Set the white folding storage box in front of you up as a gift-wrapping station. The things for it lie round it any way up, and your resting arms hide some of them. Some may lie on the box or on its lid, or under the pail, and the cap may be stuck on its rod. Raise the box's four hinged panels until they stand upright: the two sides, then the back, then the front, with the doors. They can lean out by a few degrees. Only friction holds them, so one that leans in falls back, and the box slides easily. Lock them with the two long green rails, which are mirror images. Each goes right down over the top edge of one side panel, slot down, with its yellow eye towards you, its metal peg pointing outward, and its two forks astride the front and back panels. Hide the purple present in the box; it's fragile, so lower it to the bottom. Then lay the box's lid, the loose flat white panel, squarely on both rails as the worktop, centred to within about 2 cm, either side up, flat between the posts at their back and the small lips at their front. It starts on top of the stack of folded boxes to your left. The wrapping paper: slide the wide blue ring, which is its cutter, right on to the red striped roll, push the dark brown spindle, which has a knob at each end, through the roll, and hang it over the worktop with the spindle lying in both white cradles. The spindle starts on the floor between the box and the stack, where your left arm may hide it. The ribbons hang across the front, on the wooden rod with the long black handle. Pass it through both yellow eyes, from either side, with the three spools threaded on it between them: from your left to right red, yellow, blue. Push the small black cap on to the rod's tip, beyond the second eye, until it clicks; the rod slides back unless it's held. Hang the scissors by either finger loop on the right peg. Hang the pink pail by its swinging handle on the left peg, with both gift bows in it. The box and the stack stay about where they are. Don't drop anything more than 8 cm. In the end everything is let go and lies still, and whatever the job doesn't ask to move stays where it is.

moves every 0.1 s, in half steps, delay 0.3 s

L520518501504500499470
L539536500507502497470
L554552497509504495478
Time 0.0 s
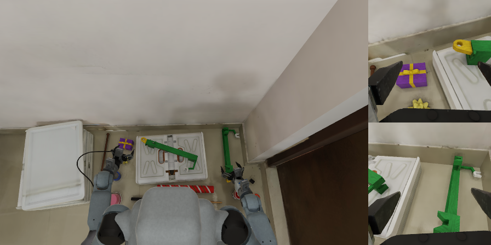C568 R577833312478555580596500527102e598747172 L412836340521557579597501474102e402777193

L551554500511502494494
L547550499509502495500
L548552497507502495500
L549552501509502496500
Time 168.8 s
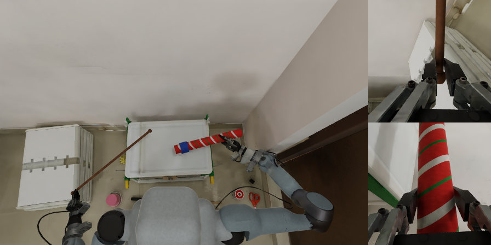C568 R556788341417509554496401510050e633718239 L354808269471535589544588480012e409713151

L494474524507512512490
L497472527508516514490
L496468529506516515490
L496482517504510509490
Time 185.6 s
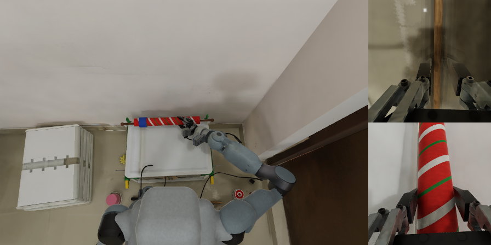C568 R495795371432545557496419559050e616746271 L461890256509599493497493400023e411781192

R497518497 L501500502500498500491e509500495
R497514497 Le509500495
R497508499500498500525
R497504499500498500525
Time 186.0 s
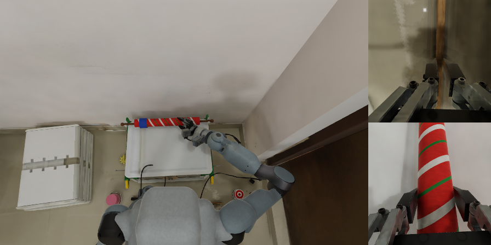C568 R495799371432545557496419559050e615747270 L461890257509599493497493400010e412781192

R499504498500500500522
R499504496500500500507
R499504496
R499506498
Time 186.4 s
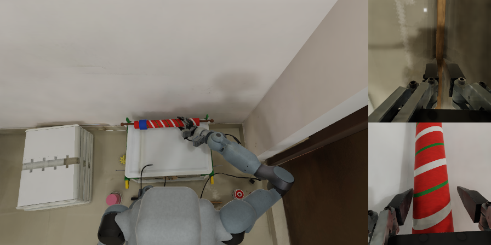C568 R495800370431545557496419558070e615747270 L461890257509599493497493400010e413781191

R499506496
R499506496
R499506496
R499506498
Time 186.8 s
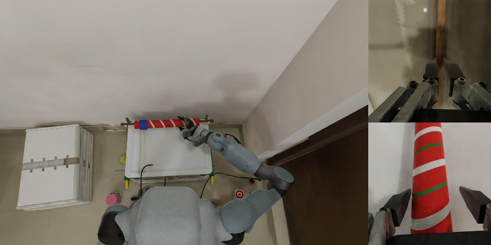C568 R495799371431544557496419558074e615747270 L461890257509599493498493400010e413781191

R499506498
R499504496
R499504496
R499504498
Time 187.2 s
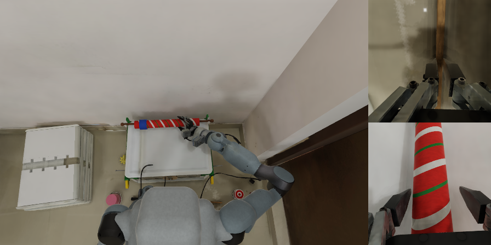C568 R495799371431544557496419558074e615748270 L461890257509599493498493400010e413781191

R499504498
R499504498
R499504498
R499504498
R499504498
R497502499
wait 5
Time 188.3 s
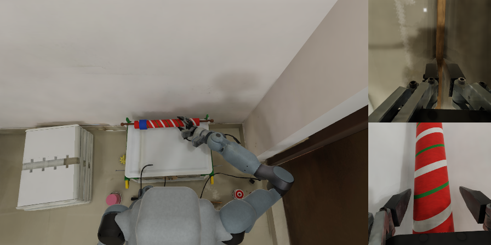C568 R495800370431544557496419558074e615747270 L461890257509599493498493400010e412781191

hold
R521488483 L496470500502502499491
R540474465 L489440500
R536476471 L489446506
R532478466501498497511 L472456511506502504491
R544480458500498494511 L450458504508502505491
R555480454499498492508 L438454504508504505491e463462471
R530484467 L461470504506502504491
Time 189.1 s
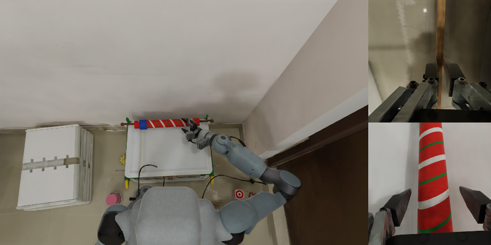C568 R502797365432545557495419558075e620743265 L459882256509599494496494400010e409778189

R530496467501496491500 L460476507508502503491
R544504458501492485500 L444476504508504503491
R555508454499492481500 L427472506509504507491
R535504468499496487500 L453480505508502505491
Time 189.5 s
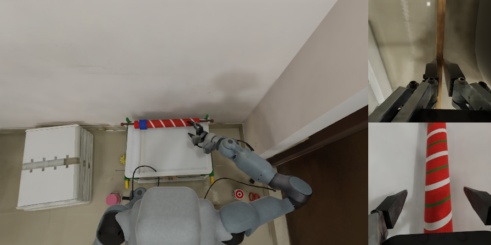C568 R510794358433549556490419558084e626735257 L449875256505600498495498400010e403772185

R532504466499496487500 L454480502508504503491
R546508457500494483500 L441476503508506503491
R558510455500492478500 L426472507509504507491
R535504468499494487500 L453480505506502504491
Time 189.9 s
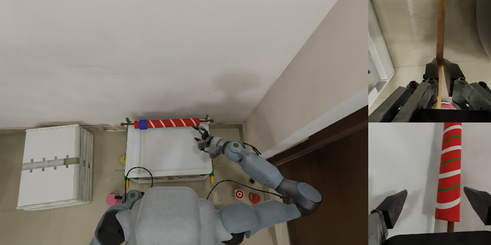C568 R519796351437556554479421558084e630728250 L438871256502600503492503400010e396765181

R533504468499496487500 L454480502506504504491
R544508458500494483500 L442474505508504505491
R554508452500492478500 L429472503509504507491
R534506466499494485500 L452480503506504504491
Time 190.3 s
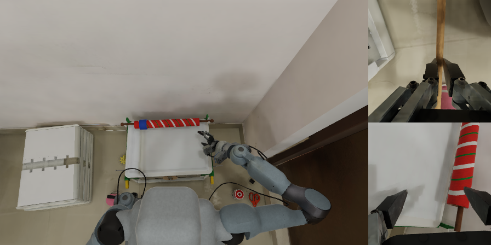C568 R529798343442563551468424557084e632721243 L427867257499600507489507401010e391756178

R534506466499496487500 L455472506503502503491
R545508460500494483500 L450460510
R556510451499494479500 L439452514506500504491
R534506466499494487500 L457468512505500502491
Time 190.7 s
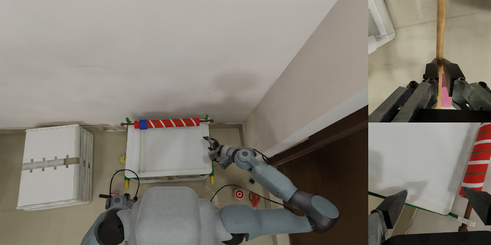C568 R538799336448570549456429555084e633714236 L415862256496599511487511401010e386747176

R534508466499494487500 L468462512500498500491e480468503
R545510460500494483500 L465446515e477466507
R554510452499494481500 L456436525498498501491
R533506464498496488500 L471456515
